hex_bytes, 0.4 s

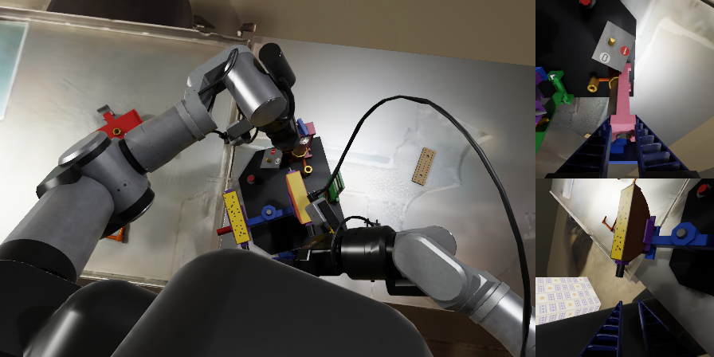R 23 805 44, -80 60 6, 57 72 40, 22. L 56 838 314, 26 96 5, -24 2 97, 28. Camera 973, 0 97 25, 100 0 0

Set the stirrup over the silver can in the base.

800800800800800800CAC7FD7C7802800800800FFF
